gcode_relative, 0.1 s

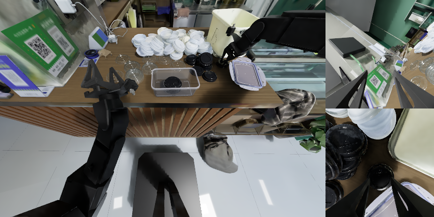R 709 -322 31, 30 17 -94, 49 -87 0, 50. L 471 214 157, 85 23 46, 52 -38 -77, 60. Base. Camera 219 27 338, 50 1 -87, 0 -100 -1

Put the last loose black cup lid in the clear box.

T1 G91 G1 X1.2 Y0.0 Z0.0 A0.0 B-0.2 C-0.1 S49.5
T2 G91 G1 X0.0 Y0.0 Z0.0 A0.0 B0.0 C0.0 S60.0
